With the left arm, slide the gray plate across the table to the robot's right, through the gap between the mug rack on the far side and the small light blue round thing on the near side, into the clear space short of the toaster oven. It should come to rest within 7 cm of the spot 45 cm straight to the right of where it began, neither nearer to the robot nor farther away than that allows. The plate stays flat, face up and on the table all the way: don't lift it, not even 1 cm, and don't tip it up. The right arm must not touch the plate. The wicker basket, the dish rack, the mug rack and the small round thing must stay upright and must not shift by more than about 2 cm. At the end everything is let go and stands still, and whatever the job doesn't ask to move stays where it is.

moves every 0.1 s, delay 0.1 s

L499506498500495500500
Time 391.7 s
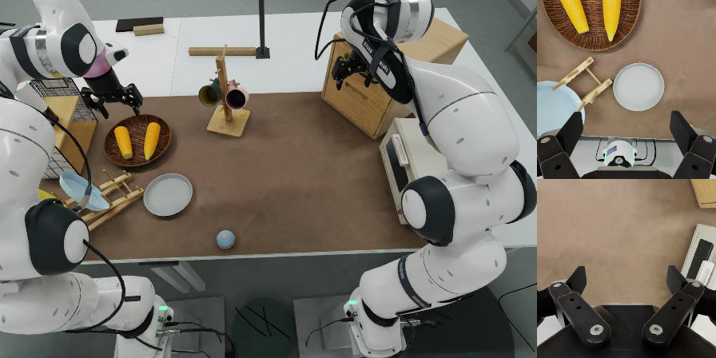C559 R563660426495600501598505518087e587617311 L391669407500600497599500510088e397615290

L498512496500491500500
L495526492500479500500
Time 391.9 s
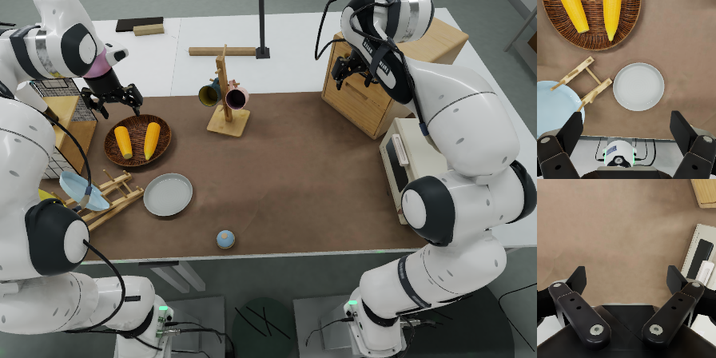C559 R563660426495600501598505518087e587617311 L391670407500600497599500512088e397615290

L492538489501470501500
L490551483502460501500
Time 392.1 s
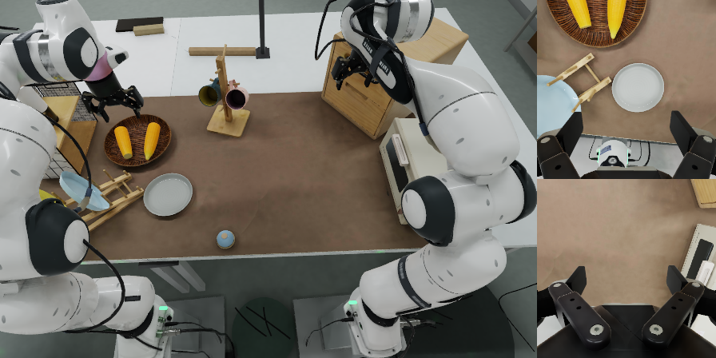C559 R563660426495600501598505518087e587617311 L389675407501600496597500525088e397615290

L490559478502455501500
L490564474502451501500
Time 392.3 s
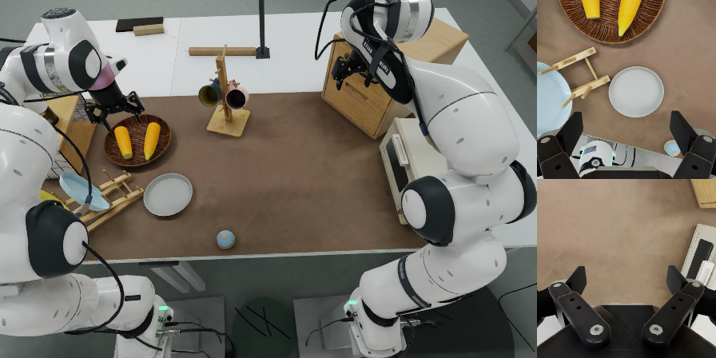C559 R563660426495600501598505518087e587617311 L387683405501600496589501545088e397614288

L490566472503450501500
L491566472503449501500
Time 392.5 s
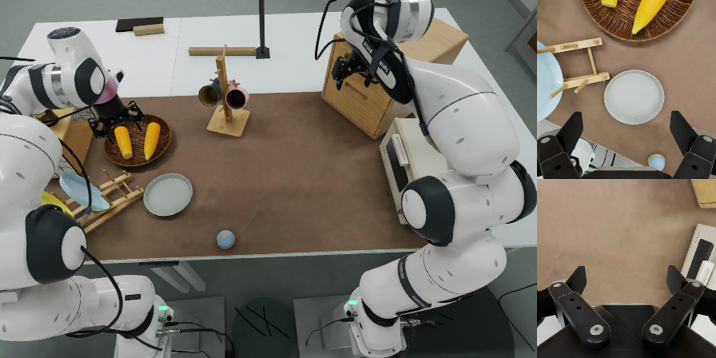C559 R563660426495600501598505518087e587617311 L385696401500600496571502570088e397614285

L492565472503449501500
L493564473503449501500
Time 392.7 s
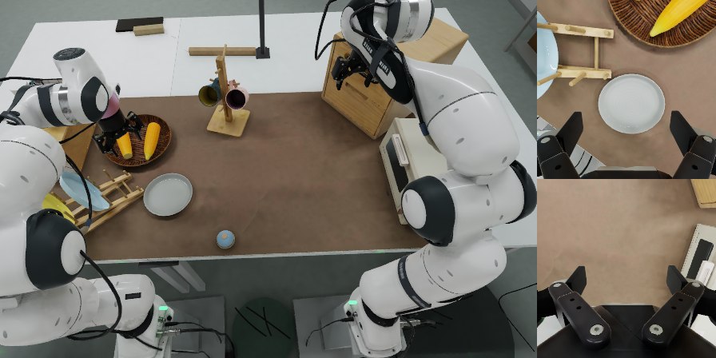C559 R563660426495600501598505518087e587617311 L383704398500600496556503583088e397614284

L493563475503450501500
L494562477503453501500
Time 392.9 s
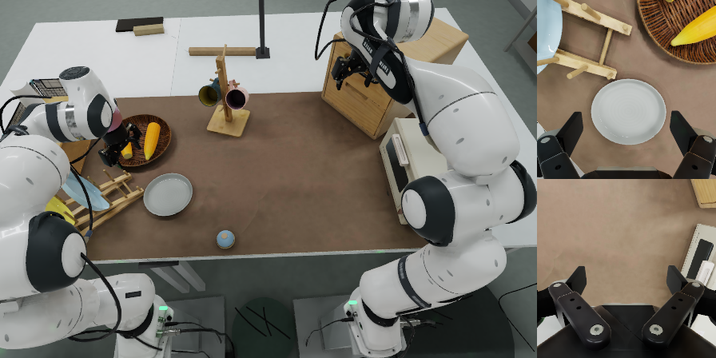C559 R563660426495600501598505518087e587617311 L382714395500600497534503594088e398614283

L495561480503457501500
L497554484503466500500
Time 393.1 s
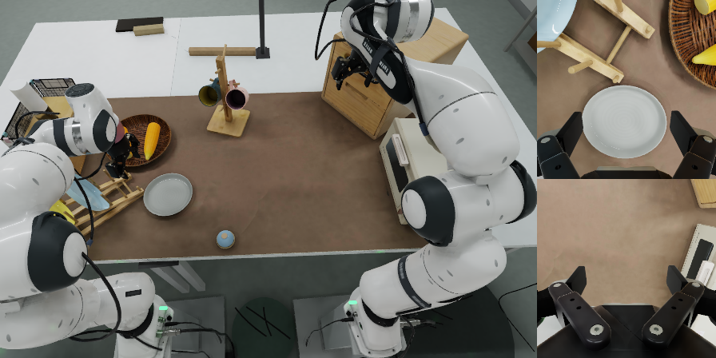C559 R563660426495600501598505518087e587617311 L380726391499600497508503600088e398614283

L499549489503474500500
L501537495502484500500
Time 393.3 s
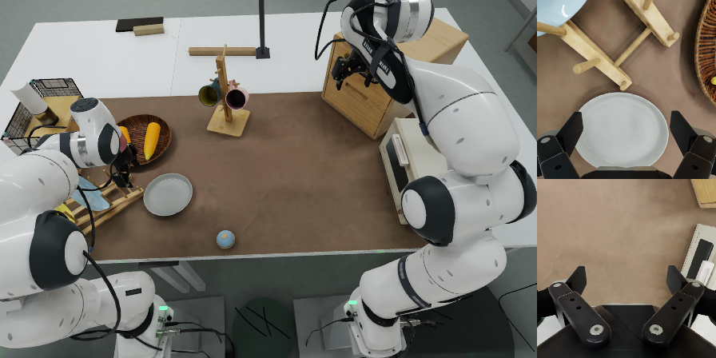C559 R563660426495600501598505518087e587617311 L379732389499600498498502600088e398614284

L503527500502490500500
L503514503502494500500
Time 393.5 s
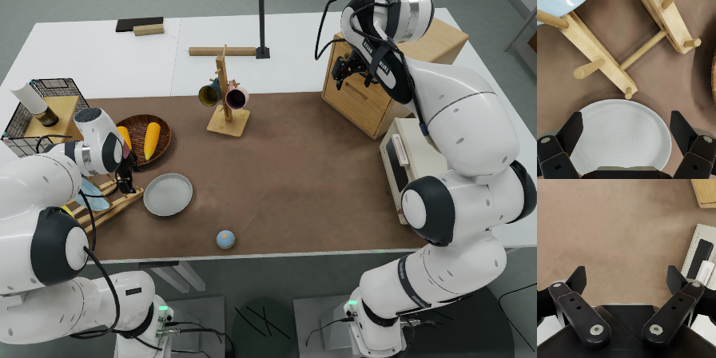C559 R563660426495600501598505518087e587617311 L379737388499600498493502600088e398614286

L503506504502496500500
L502501503502498500500
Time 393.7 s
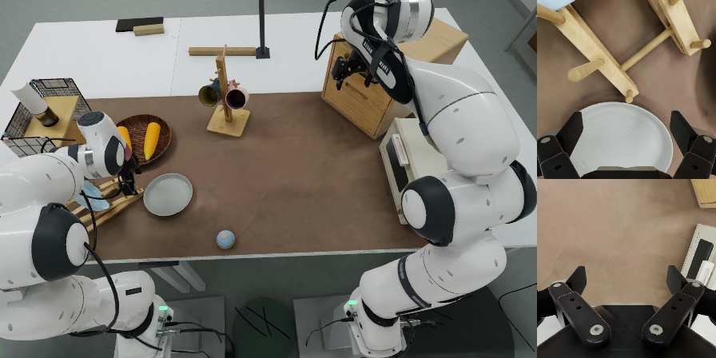C559 R563660426495600501598505518087e587617311 L380739388499600498491502600088e398614287

L502499503
L502499502
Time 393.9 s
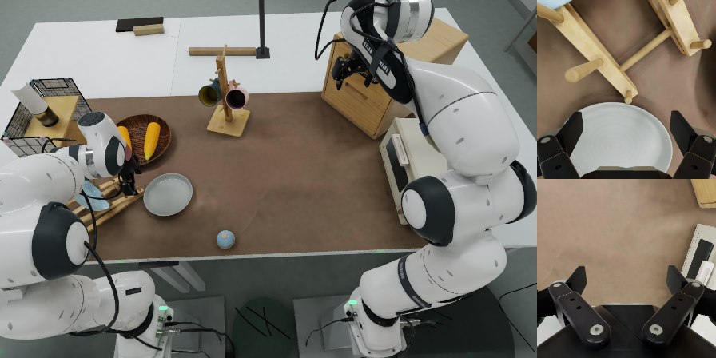C559 R563660426495600501598505518087e587617311 L380739389499600498491502600088e398614287

L502499501
L502499500
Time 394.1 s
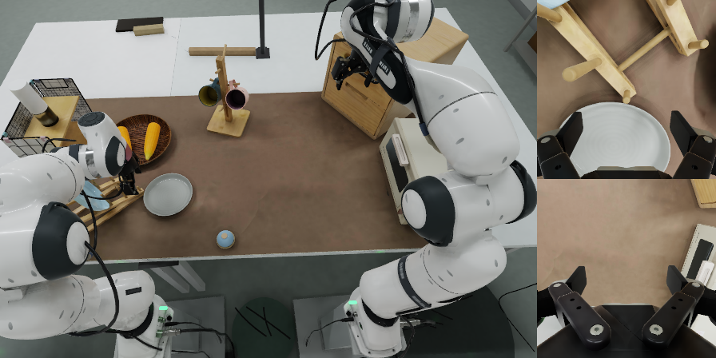C559 R563660426495600501598505518087e587617311 L380739389499600499490501600088e398614287

L502499500
hold
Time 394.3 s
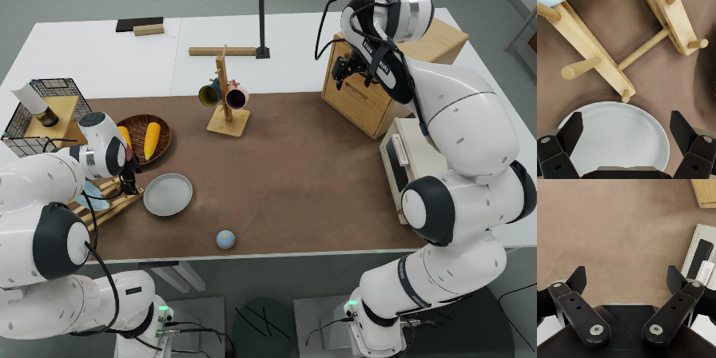C559 R563660426495600501598505518087e587617311 L380739389499600499490501600088e398614287

hold
hold
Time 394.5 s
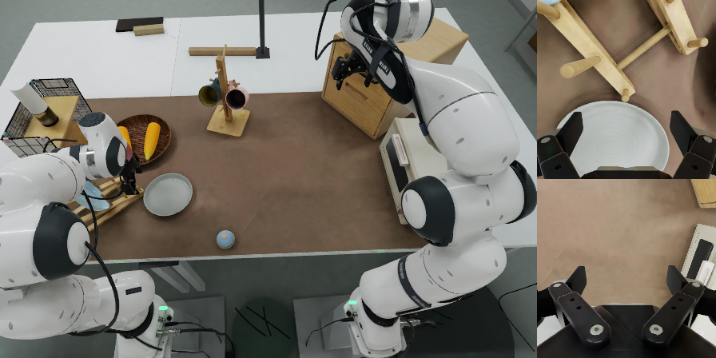C559 R563660426495600501598505518087e587617311 L380739389499600499490501599088e398614287

hold
hold
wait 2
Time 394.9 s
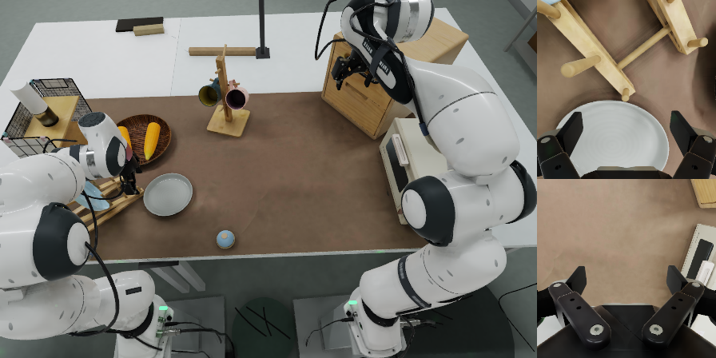C559 R563660426495600501598505518087e587617311 L380739389499600500490500599088e398614287

hold
hold
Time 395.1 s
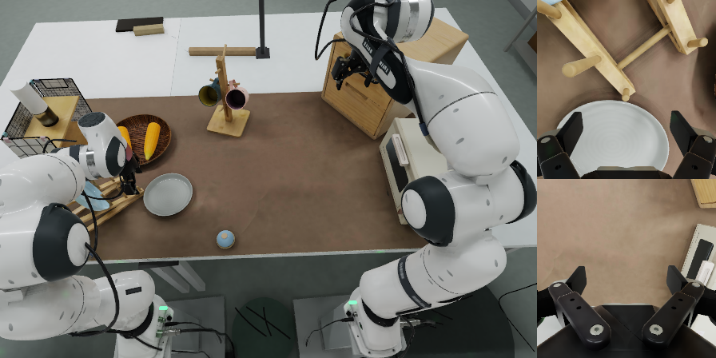C559 R563660426495600501598505518087e587617311 L380739389499600500490500599088e398614287

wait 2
L498507497500503500500
L495514495500507500500
L493527493500510500500
L491537493500513499500
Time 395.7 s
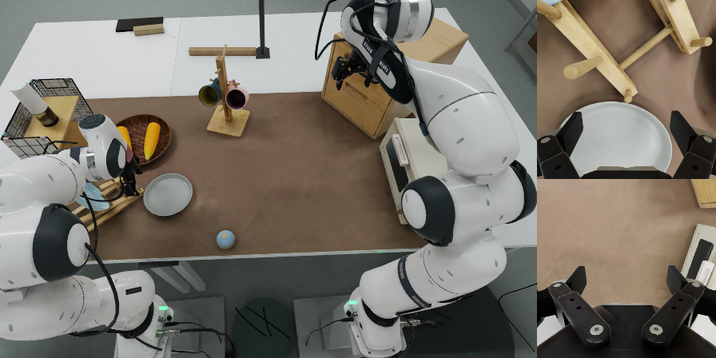C559 R563660426495600501598505518087e587617311 L380741388499600500493500600088e398614287

L492542496499510499500
L493543499499507499500
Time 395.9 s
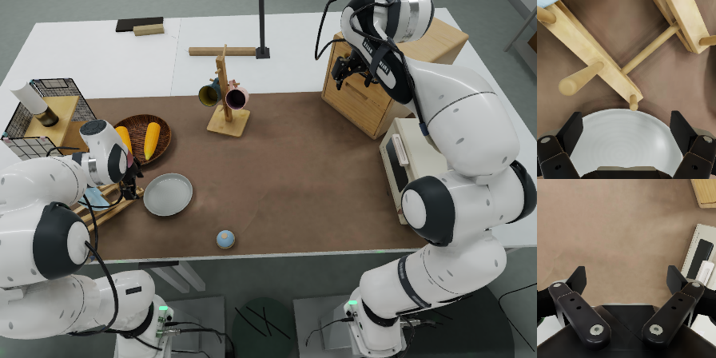C559 R563660426495600501598505518087e587617311 L379746386499600500498500600088e397615289

L495536502499504499500
L496529504499503500500
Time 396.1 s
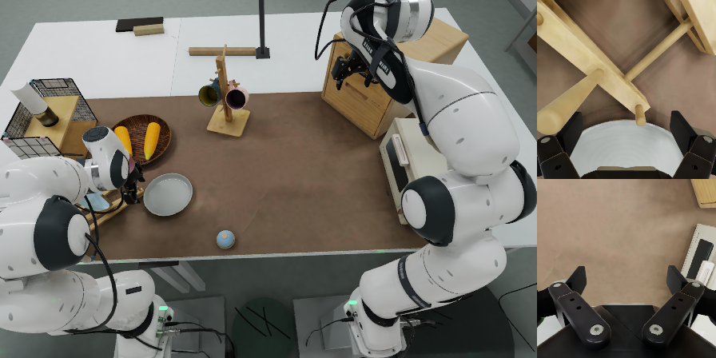C559 R563660426495600501598505518087e587617311 L379752385500600500499500600088e396615293

L498520504499503500500
L499514504499503500500
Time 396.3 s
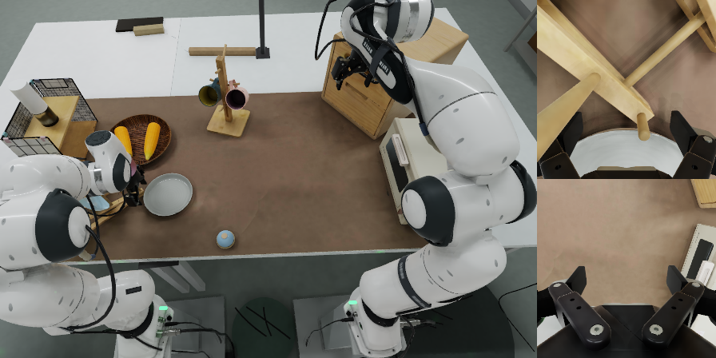C559 R563660426495600501598505518087e587617311 L379755386500600500499500600088e395615295

L506509504499503500500
L512506504500503501500
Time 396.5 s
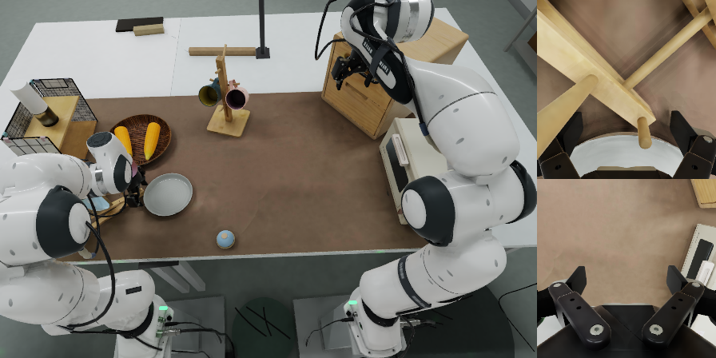C559 R563660426495600501598505518087e587617311 L379756385500600500499500600088e395615296

L523505504
L531504503
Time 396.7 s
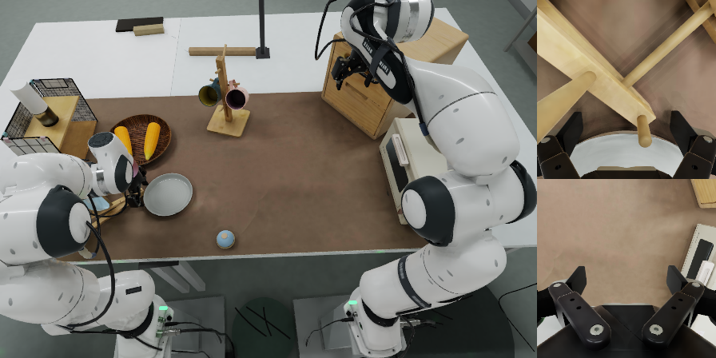C559 R563660426495600501598505518087e587617311 L382756386500600500501500600088e396616296

L540504502499500501500
L546504502
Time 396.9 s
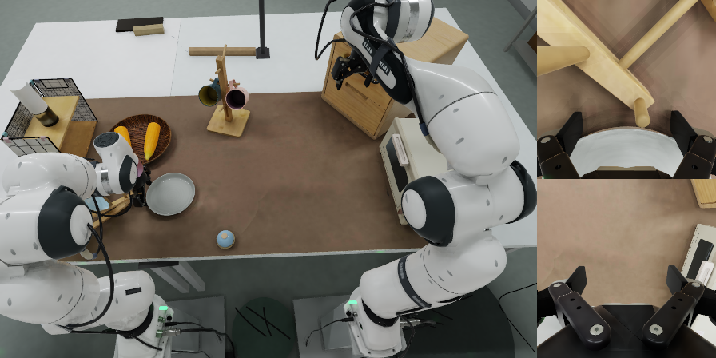C559 R563660426495600501598505518087e587617311 L387756386500600500501500600088e396616297

L535503501
L537503501500498500500
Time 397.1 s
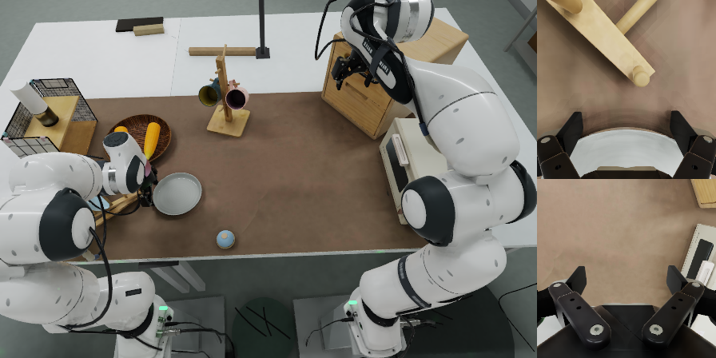C559 R563660426495600501598505518087e587617311 L394757387500600500501500600088e398616297

L538503501
L535503501500497500500
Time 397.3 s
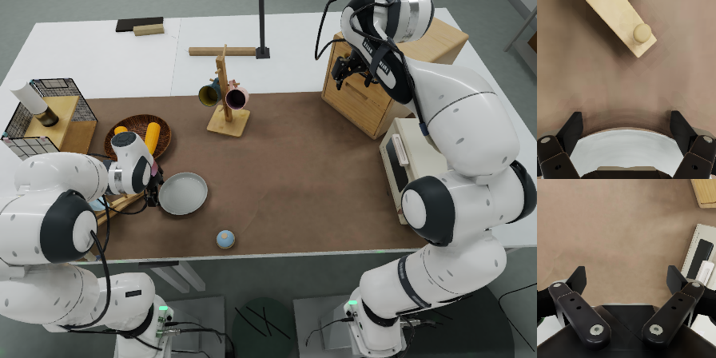C559 R563660426495600501598505518087e587617311 L398757387499600500500500600088e398616297

L541503501499497500500
L545503502499496500500
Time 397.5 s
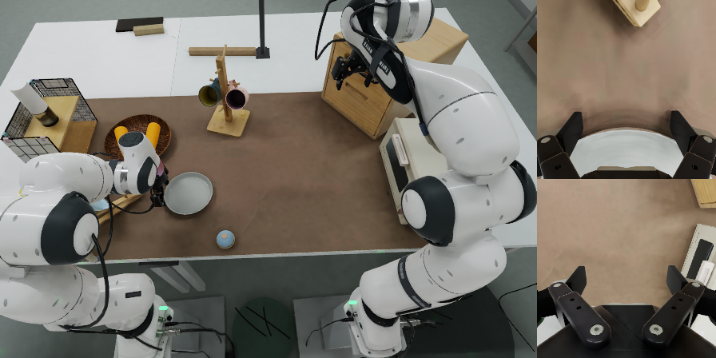C559 R563660426495600501598505518087e587617311 L405757386499600500498500600088e400616296

L540502503499497500500
L544502505499497500500
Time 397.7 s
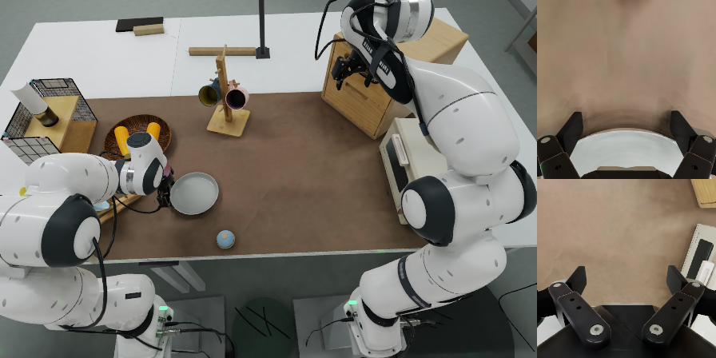C559 R563660426495600501598505518087e587617311 L409757386499600500497500600088e400616296

L546503506499496500500
L541503507499497500500
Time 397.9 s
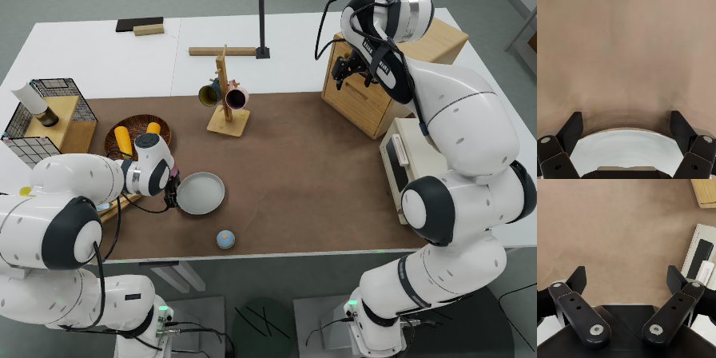C559 R563660426495600501598505518087e587617311 L415756386499600500495500600088e401616296

L544504508499497500500
L546505508499497500500
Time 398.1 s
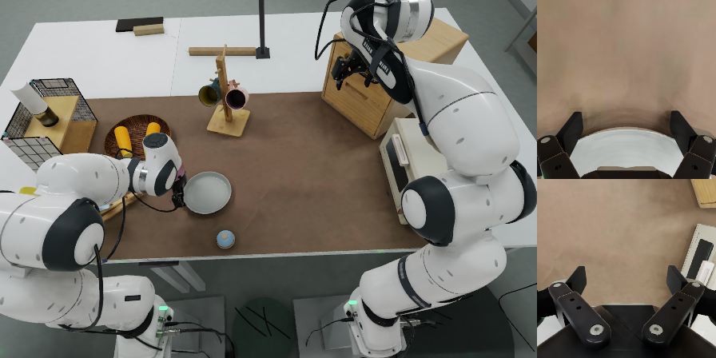C559 R563660426495600501598505518087e587617311 L423756386500600501492499600088e402616297

L540505509
L543506509
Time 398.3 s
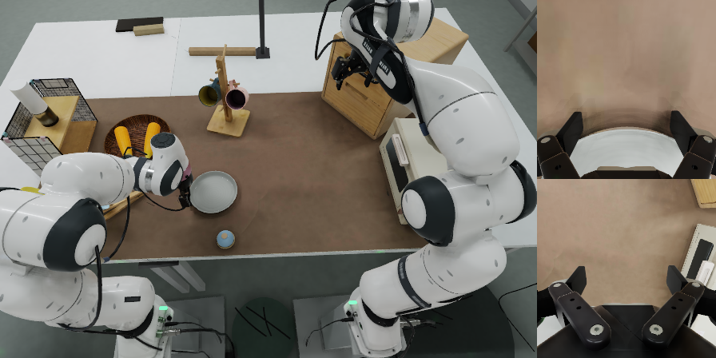C559 R563660426495600501598505518087e587617311 L427756386500600501491499600088e403616298

L545506510498499501500
L540506510
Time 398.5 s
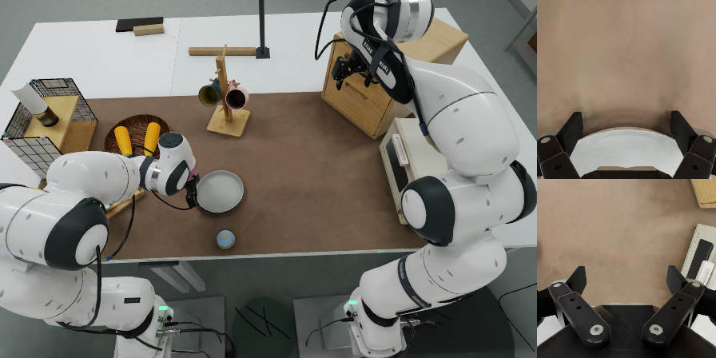C559 R563660426495600501598505518087e587617311 L433757387501600501490499599088e404617300

L543506510
L544505510
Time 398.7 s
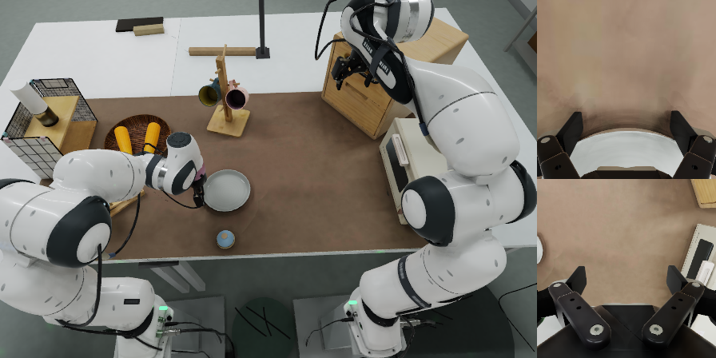C559 R563660426495600501598505518087e587617311 L441757388501600501489499599088e405617302

L539505509
L542505509498500502500
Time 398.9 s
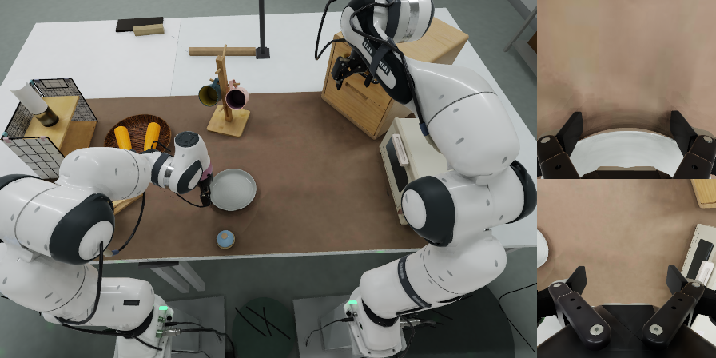C559 R563660426495600501598505518087e587617311 L446757388502600502489498599088e406618304

L543505508497500503500
L538505508497501503500
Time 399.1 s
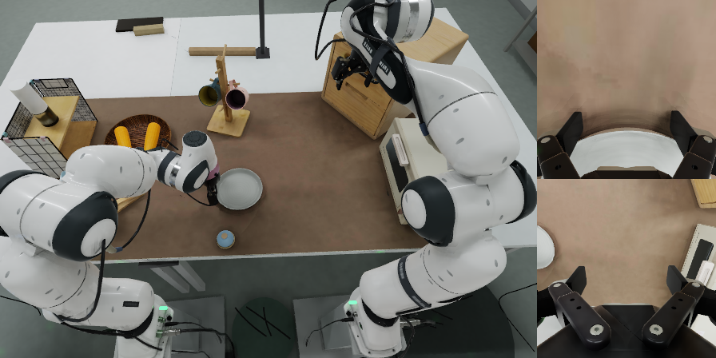C559 R563660426495600501598505518087e587617311 L451757389502600502489498599088e407619306

L541505508497501503500
L543505509497501503500
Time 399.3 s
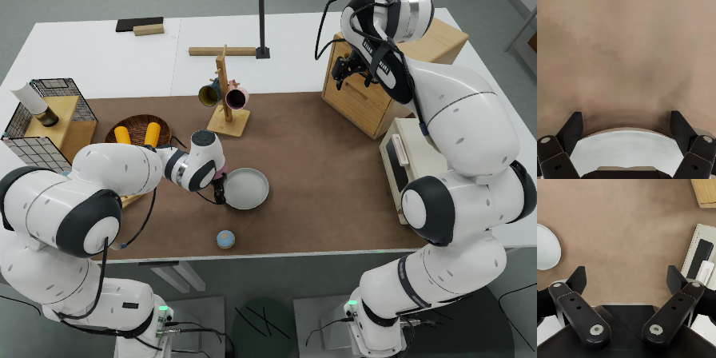C559 R563660426495600501598505518087e587617311 L459757390502600502489499599088e408620309

L538505509497501503500
L541505509498501503500
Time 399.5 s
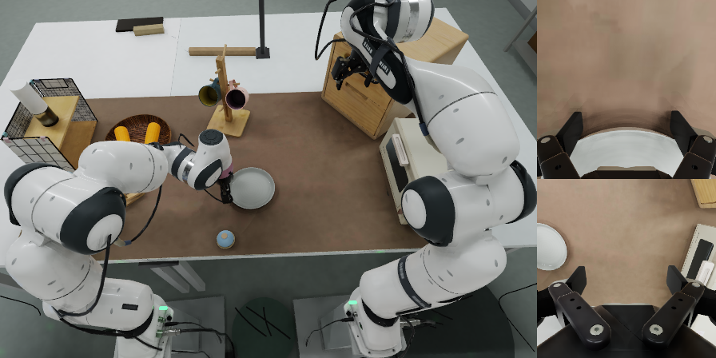C559 R563660426495600501598505518087e587617311 L465756390503600501489499599088e409621311

L543505509498500503500
L537505509498500504500
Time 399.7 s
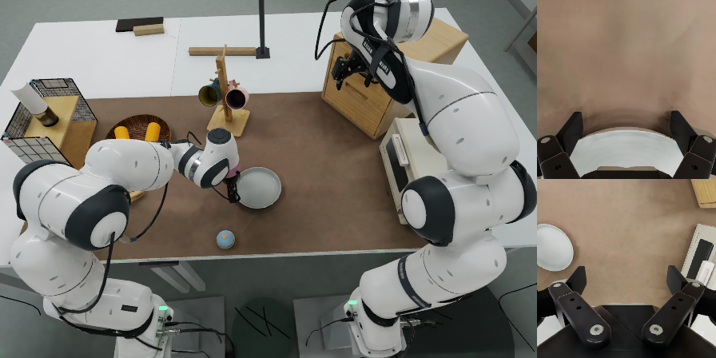C559 R563660426495600501598505518087e587617311 L470756391503600501489499599088e410622313

L539505509498500504500
L537506510498501504500
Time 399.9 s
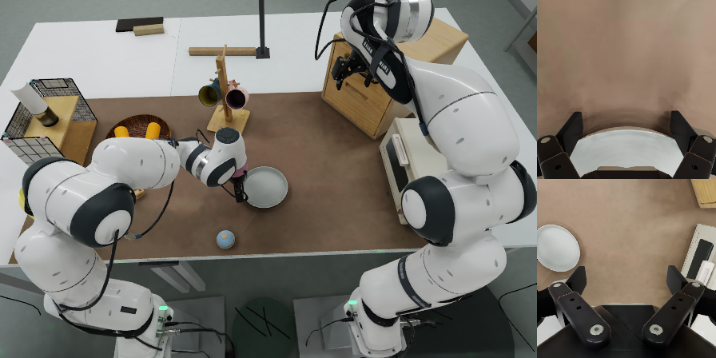C559 R563660426495600501598505518087e587617311 L476756391503600501489499599088e412623315

L534506510498501504500
L525507510498501504500
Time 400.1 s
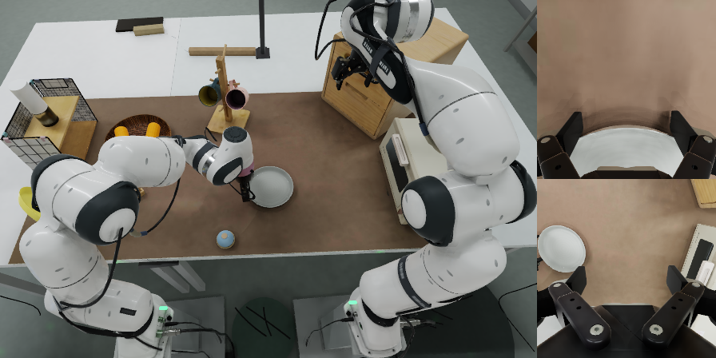C559 R563660426495600501598505518087e587617311 L481756391503600501490499599088e414624317

L520507510498500504500
L517507510499500504500
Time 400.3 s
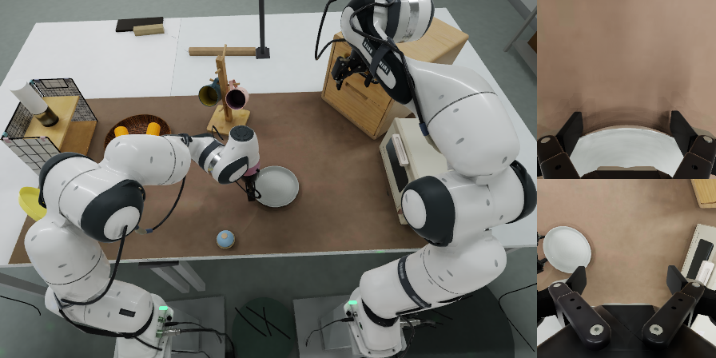C559 R563660426495600501598505518087e587617311 L485756392504600500490500599088e415626318

L515507509499500505500
L513507509499500505500
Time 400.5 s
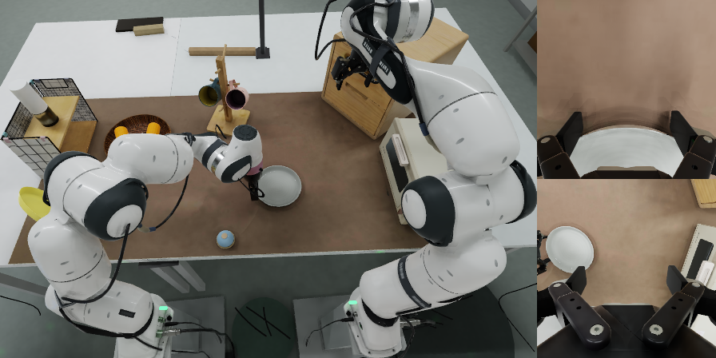C559 R563660426495600501598505518087e587617311 L488756392504600500489500599088e416627320

L511507508499501505500
L509507509499501505500
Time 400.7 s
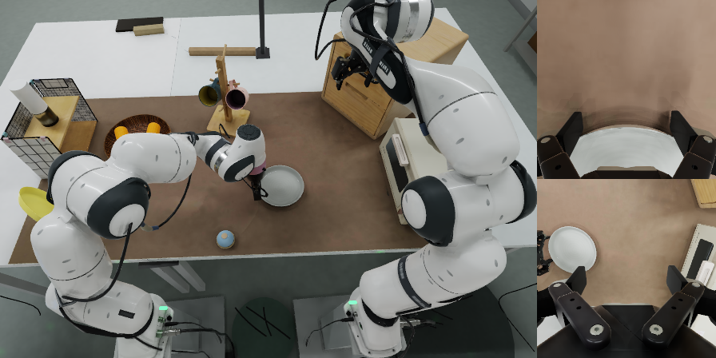C559 R563660426495600501598505518087e587617311 L490755392504600500489500599088e417627320

L507507509499501505500
L507507509500500505500
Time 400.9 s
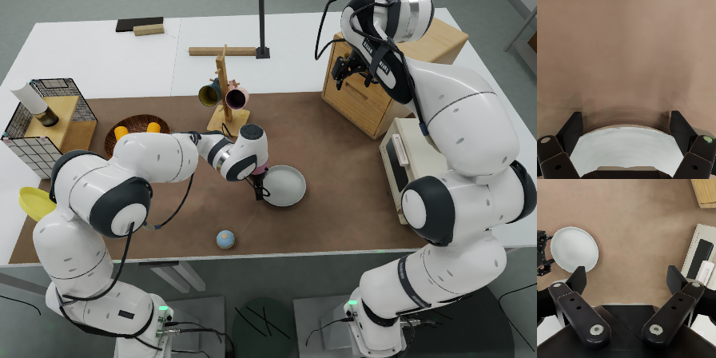C559 R563660426495600501598505518087e587617311 L491755392504600500490501599088e417628321

L506508509500500505500
L503508508500500505500
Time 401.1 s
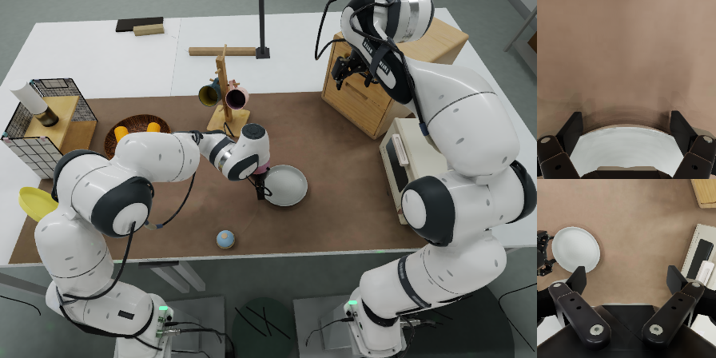C559 R563660426495600501598505518087e587617311 L493755393504600500489501599088e418628322

L500508508500500505500
L498508508500500505500
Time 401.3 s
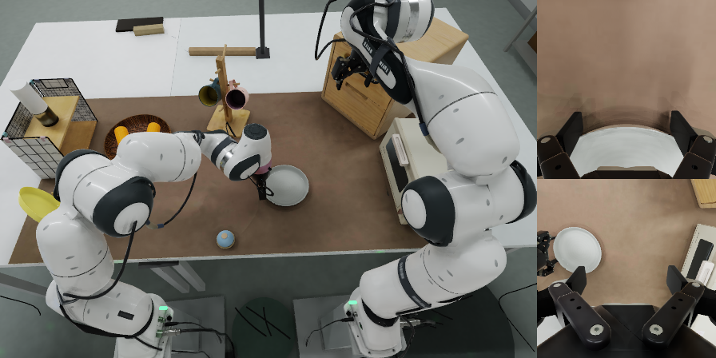C559 R563660426495600501598505518087e587617311 L494756392504600500489501599088e418629322

L497507509500501505500
L496507509500501505500
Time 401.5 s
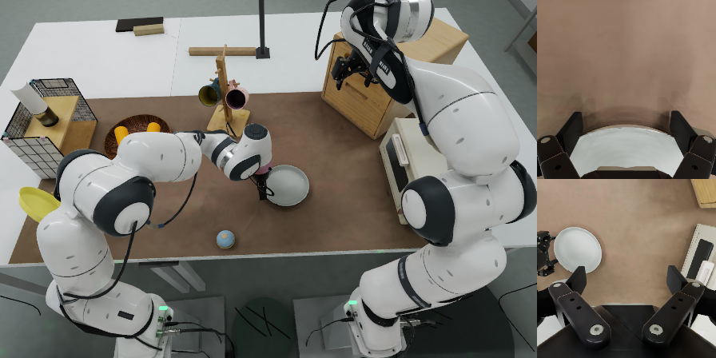C559 R563660426495600501598505518087e587617311 L494756393503600500489500599088e418629322

L496507509500501505500
L498507507499500504500
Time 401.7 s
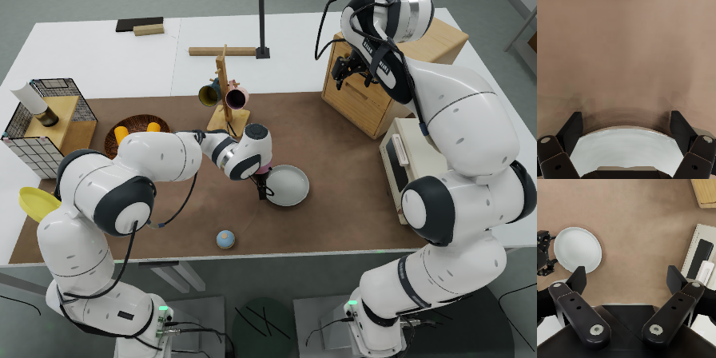C559 R563660426495600501598505518087e587617311 L493756393502600500490500599088e419629323

L499505505
L500503503
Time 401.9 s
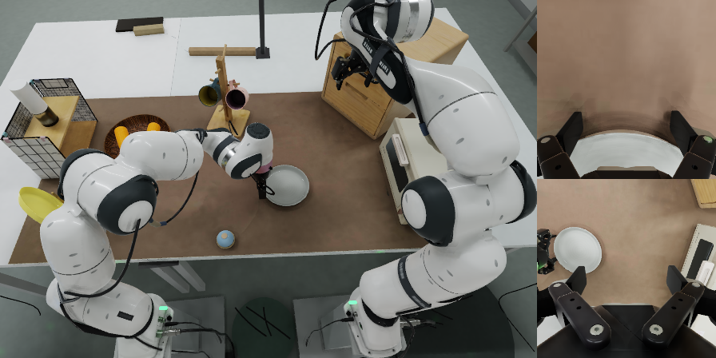C559 R563660426495600501598505518087e587617311 L493757394500600499490501599088e419630324

hold
hold
